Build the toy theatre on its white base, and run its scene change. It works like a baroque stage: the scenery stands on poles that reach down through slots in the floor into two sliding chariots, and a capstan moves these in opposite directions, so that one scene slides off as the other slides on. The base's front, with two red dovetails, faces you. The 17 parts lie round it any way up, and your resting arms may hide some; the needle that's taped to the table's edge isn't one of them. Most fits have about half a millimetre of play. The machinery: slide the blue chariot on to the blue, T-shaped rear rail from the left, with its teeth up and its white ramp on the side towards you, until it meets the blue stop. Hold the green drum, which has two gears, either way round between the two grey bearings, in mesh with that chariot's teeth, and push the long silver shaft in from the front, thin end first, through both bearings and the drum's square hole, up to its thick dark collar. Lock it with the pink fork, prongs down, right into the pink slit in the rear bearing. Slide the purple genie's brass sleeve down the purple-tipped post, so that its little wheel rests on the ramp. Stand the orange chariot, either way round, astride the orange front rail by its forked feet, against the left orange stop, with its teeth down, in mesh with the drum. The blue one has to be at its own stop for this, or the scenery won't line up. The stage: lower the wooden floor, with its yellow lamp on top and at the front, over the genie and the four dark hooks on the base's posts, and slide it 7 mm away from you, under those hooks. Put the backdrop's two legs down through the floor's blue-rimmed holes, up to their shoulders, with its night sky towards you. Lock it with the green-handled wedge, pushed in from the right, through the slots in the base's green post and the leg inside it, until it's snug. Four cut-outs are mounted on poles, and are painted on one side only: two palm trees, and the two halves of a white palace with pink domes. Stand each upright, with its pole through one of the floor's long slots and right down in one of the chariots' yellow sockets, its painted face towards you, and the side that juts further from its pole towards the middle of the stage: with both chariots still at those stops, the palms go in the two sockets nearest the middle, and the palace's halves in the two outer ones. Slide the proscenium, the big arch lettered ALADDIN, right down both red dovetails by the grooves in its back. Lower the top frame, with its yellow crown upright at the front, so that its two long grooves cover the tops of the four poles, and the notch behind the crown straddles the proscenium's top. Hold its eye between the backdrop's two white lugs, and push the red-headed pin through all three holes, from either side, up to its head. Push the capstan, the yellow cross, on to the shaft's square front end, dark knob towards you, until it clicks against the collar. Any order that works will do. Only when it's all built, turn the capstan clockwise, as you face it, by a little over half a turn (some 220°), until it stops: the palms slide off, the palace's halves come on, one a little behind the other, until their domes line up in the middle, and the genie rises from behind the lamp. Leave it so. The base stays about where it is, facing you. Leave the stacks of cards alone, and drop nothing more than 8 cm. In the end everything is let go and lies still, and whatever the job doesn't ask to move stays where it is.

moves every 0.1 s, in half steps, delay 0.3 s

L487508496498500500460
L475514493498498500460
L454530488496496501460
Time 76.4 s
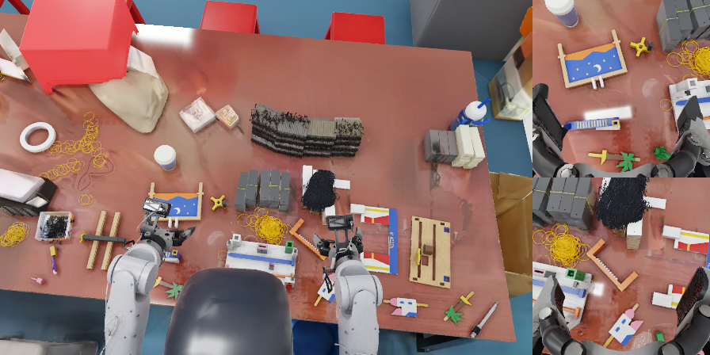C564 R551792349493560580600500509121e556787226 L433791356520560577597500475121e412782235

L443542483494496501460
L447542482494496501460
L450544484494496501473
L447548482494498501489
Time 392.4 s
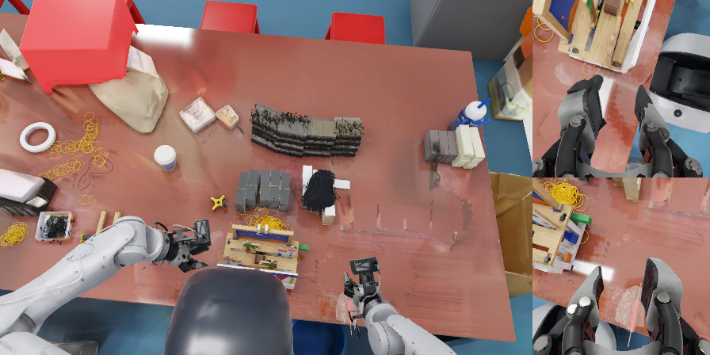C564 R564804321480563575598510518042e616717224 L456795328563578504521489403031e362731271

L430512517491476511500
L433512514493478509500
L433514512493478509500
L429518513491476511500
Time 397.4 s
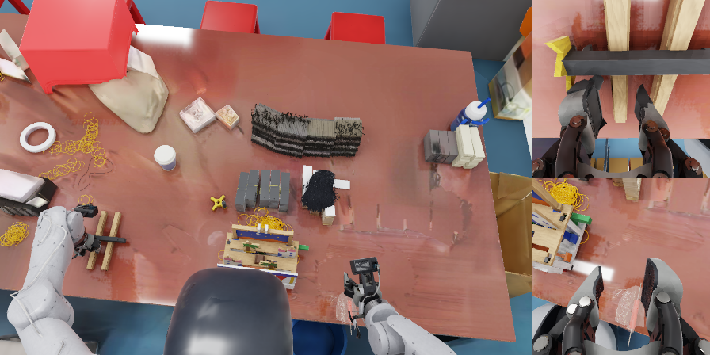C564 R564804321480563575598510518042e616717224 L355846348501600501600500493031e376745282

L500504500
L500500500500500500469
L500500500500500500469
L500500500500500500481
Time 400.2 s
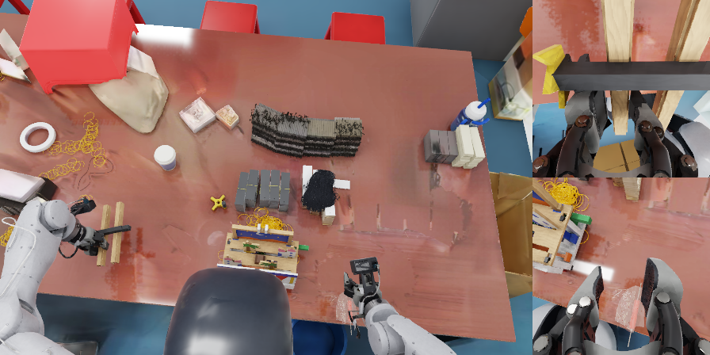C564 R564804321480563575598510518042e616717224 L373823343530596498595471511019e364736272

L564460480497478490490
L562464480497480492490
L562466480495480495490
L564468482496478497490
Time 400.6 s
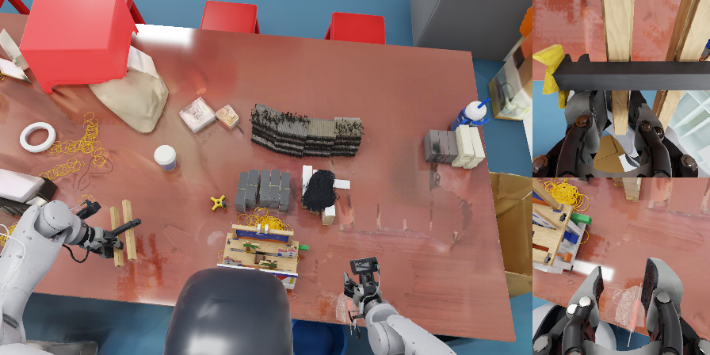C564 R564804321480563575598510518042e616717224 L391810339545589502584457533019e359730264

L564470482498478498490
L564470480498478500490
L566472480496478501490
L564474482496480501490
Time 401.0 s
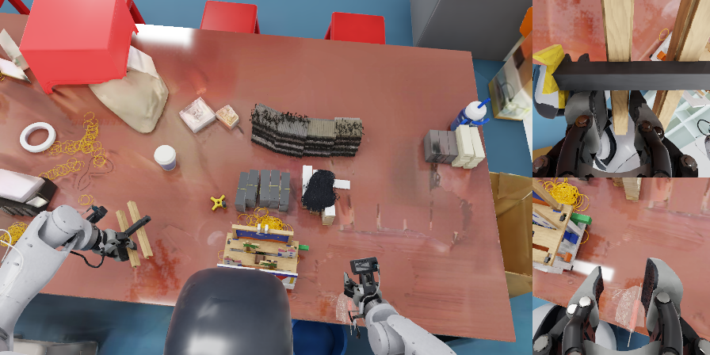C564 R564804321480563575598510518042e616717224 L404803336547588508576455548019e356726259

L566476484498478502490
L568476483499476504490
L568478481496480502490
L571478485496480502490
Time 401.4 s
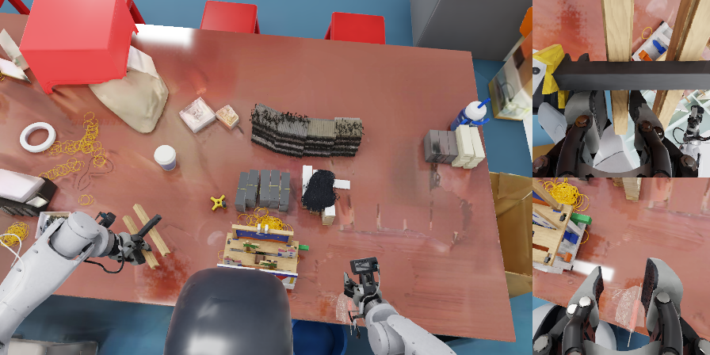C564 R564804321480563575598510518042e616717224 L416798333544589514566457562019e355723256

L571478487497478506490
L567476488499480508490
L571478489499482506490
L577482488497482506490
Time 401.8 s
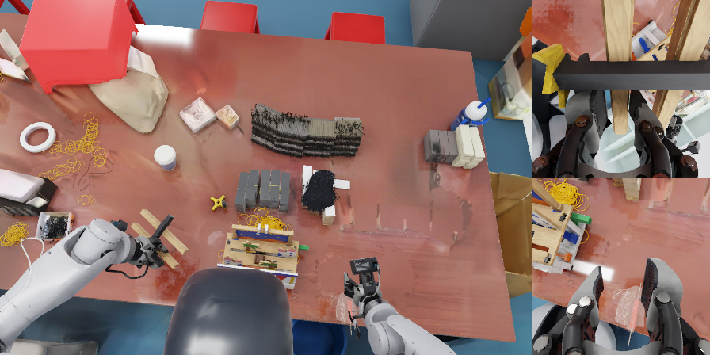C564 R564804321480563575598510518042e616717224 L428795331540590518556460573019e355723258

L577484488495482507490
L577484490495484505490e540514574
L578486492495484507490e546508579
L576486494495484509490
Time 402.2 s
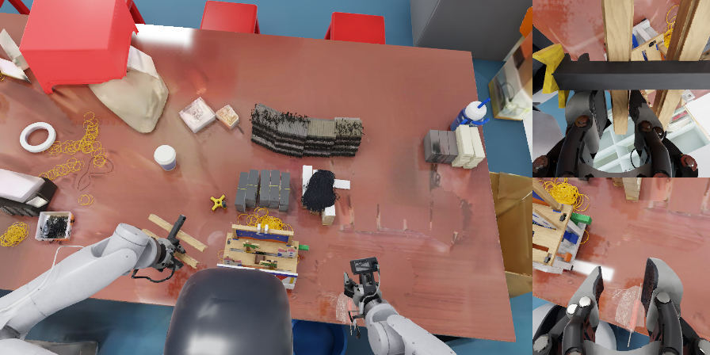C564 R564804321480563575598510518042e616717224 L443791329530593522544466583019e360725269

L578488494493486509490
L576492498493488509490
L578492498493488507490
L548494498497492504490e544470549
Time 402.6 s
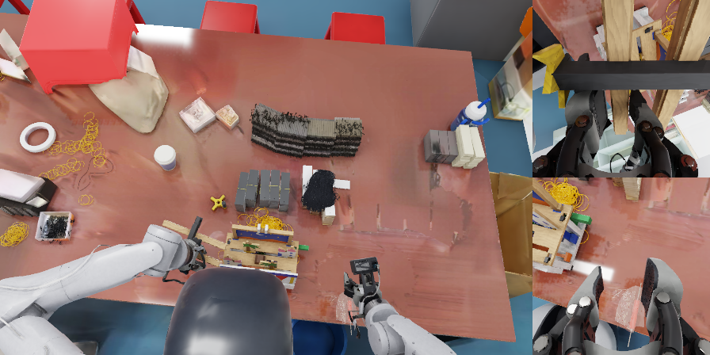C564 R564804321480563575598510518042e616717224 L457789327522595521533472590019e370728284

L546496500495494505490e548460548
L553498507493490509490
L575498503491490509490
L546498500495494505490e555470535
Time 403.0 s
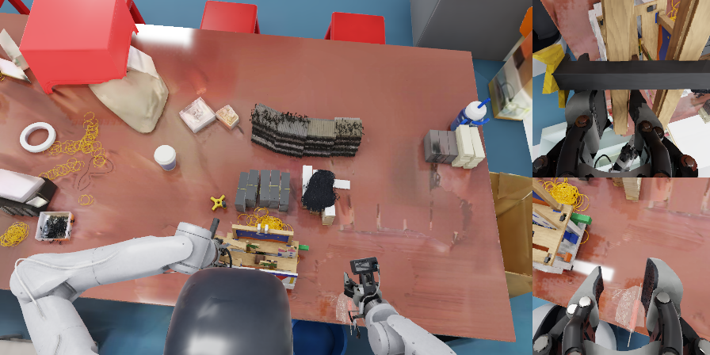C564 R564804321480563575598510518042e616717224 L470788326516597518526478594019e383728297

L547500502495494505490e556460531
L554502509493490511490
L573504505491492511490
L573510503491492509490
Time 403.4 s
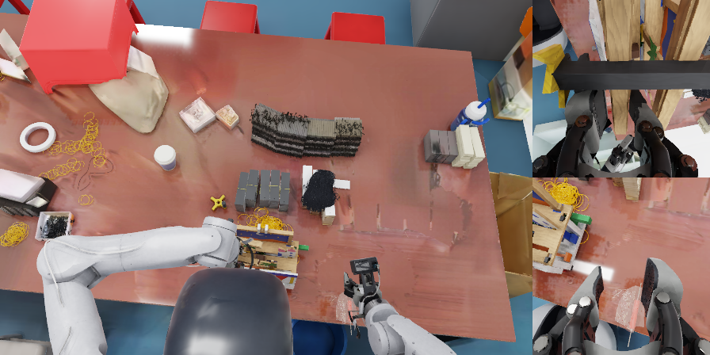C564 R564804321480563575598510518042e616717224 L481788326511599513521485597019e397724305

L563514504491492507490e585480518
L551512504491494505490e570476511
L537508509495496507490
L523504503
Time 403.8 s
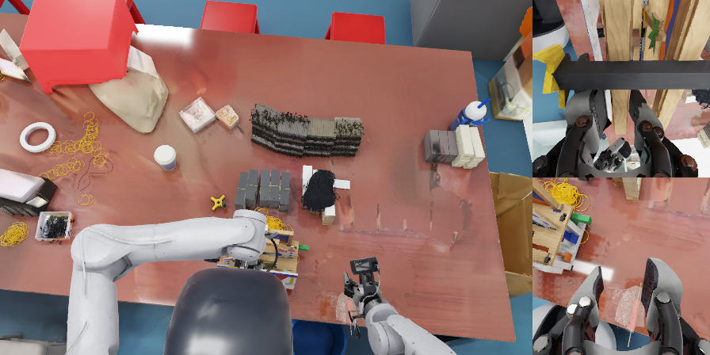C564 R564804321480563575598510518042e616717224 L493789327504600508516491598019e412722310

L516510502498498502490
L514514502498498502490
L516516500496498502490
L514512498
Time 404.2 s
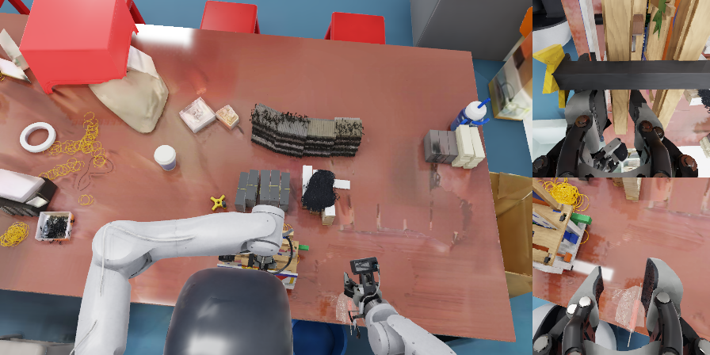C564 R564804321480563575598510518042e616717224 L501791328500600503512497599019e423720312

L510510499
L510510499498500502490
L506508501
L502510500
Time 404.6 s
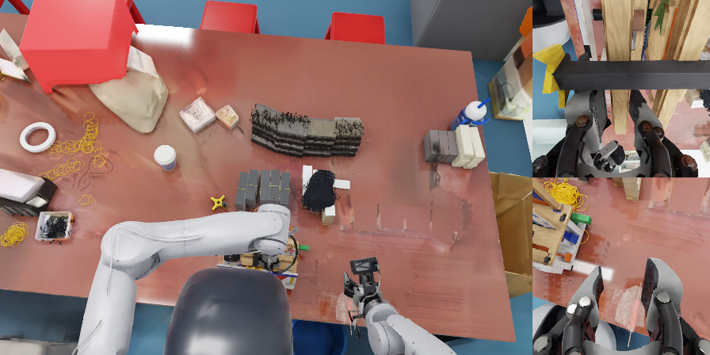C564 R564804321480563575598510518042e616717224 L504793328499600502511499599019e427721312

L500512498
L500510498
L500506500
hold
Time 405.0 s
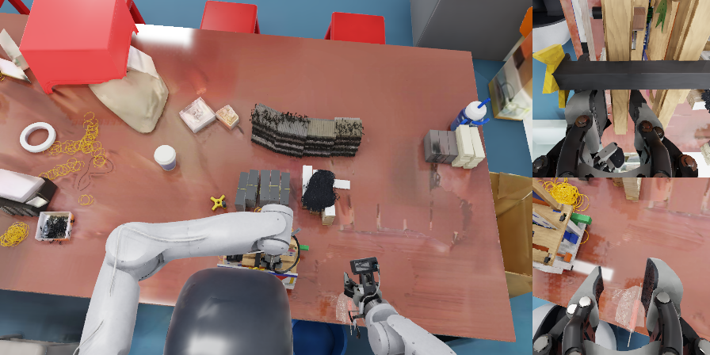C564 R564804321480563575598510518042e616717224 L505795328498600501511499599019e429721312

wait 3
L500508500
L502514500
L500514500
L500510500
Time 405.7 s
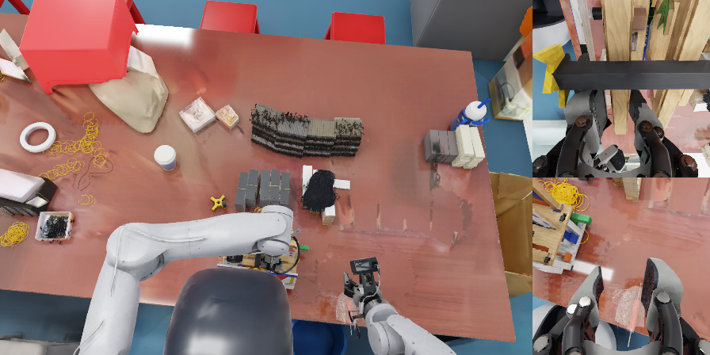C564 R564804321480563575598510518042e616717224 L505796328498600501511499599019e429722311

L500506500
L500506500
L500508500
L500512500
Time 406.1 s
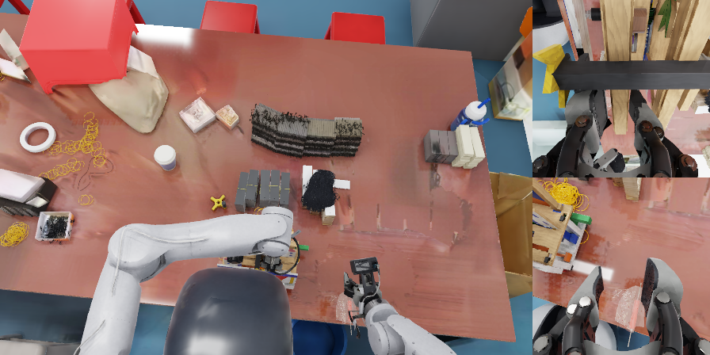C564 R564804321480563575598510518042e616717224 L506798328498600501511499599019e430723311

L500512498
L498514498
L500512500
L500512500
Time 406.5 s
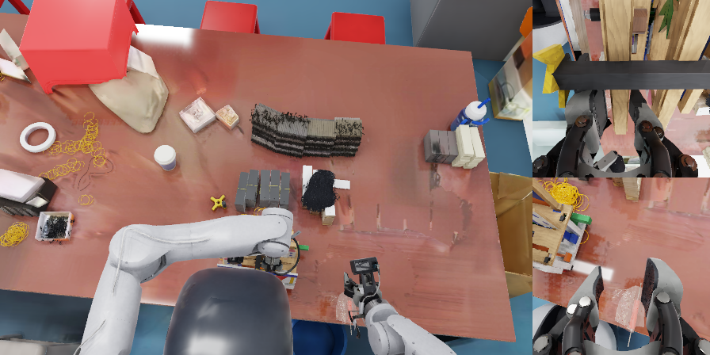C564 R564804321480563575598510518042e616717224 L506800328498600501511499599019e430724311

L500512500
L498508500
hold
hold
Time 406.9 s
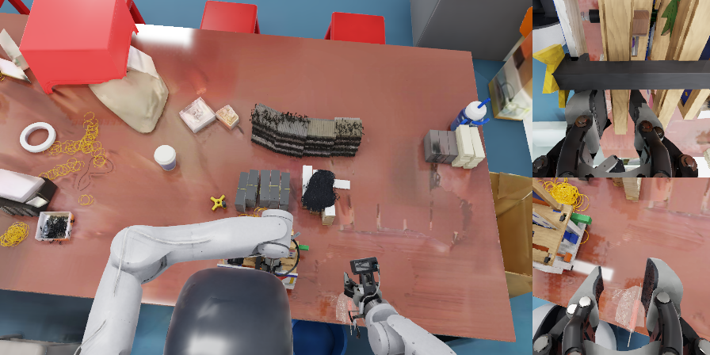C564 R564804321480563575598510518042e616717224 L506803328498600501511499599019e430725311

hold
R505506493498502498492
R512512486494506499492
R526528466486512498493
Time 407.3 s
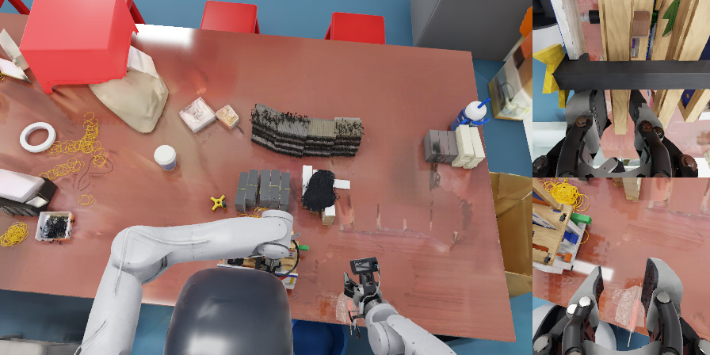C564 R564804321480563575598510518042e616717224 L506803328498600501511499599019e430725311

R536538453479518497500
R524526467486512498500
R520526469486510498500
R527538460481514496500
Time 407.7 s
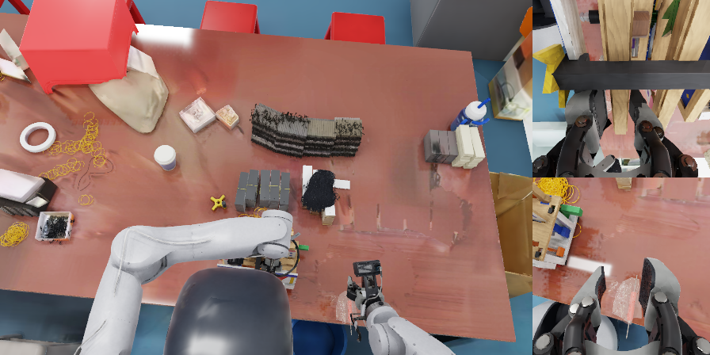C564 R566807319484566573599510513036e616716223 L506803328498600501511499599019e430725311

R529540458483514496500
R527544456484514498500
R530548452481516496500
R526548454481514496500
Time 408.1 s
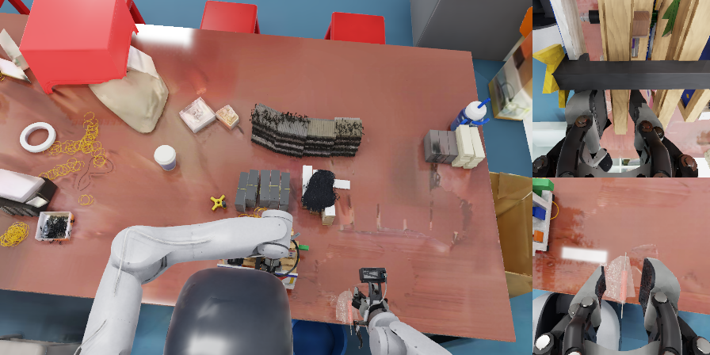C564 R573814310493576565600508501036e616715222 L506803328498600501511499599019e430725311

R523548455482512498500
R524552453482514498500
R525550455482514498500
R517544462486510498500
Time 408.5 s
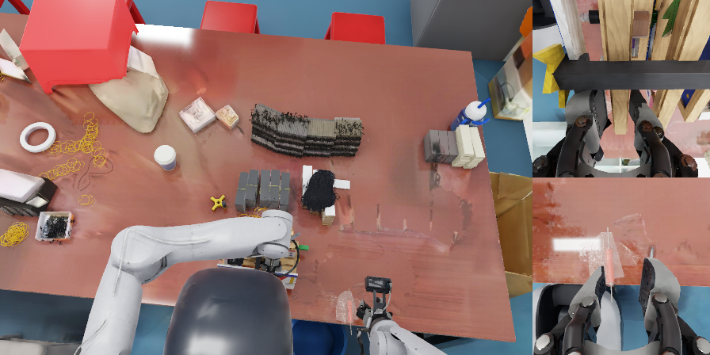C564 R579823302501583555599505490036e616716223 L506803328498600501511499599019e430725311

R512536470488508500500
R509530475490506499500
R508524481492506499500
R506520483494504499500
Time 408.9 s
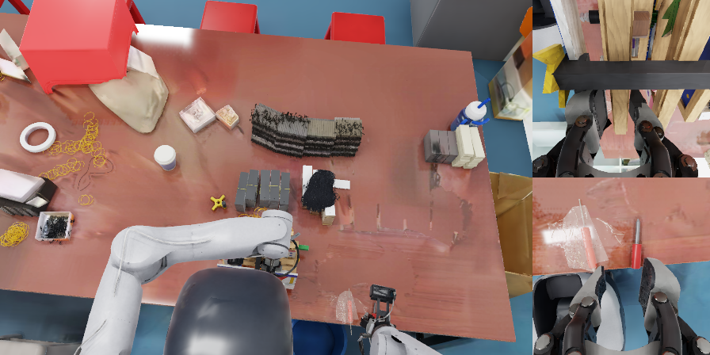C564 R583832293507589545598502480036e616718224 L506803328498600501511499599019e430725311

R504516487
R503514490496502501500
R503514490
R501512492496504501500
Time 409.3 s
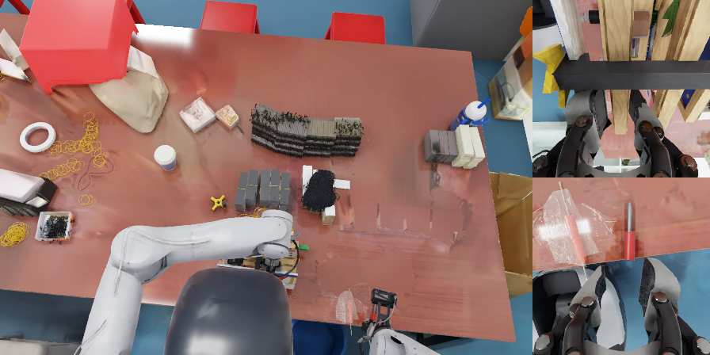C564 R585836290509591541597501477036e616719226 L506803328498600501511499599019e430725311

R503512490
R501512492
R501508494
R498504496
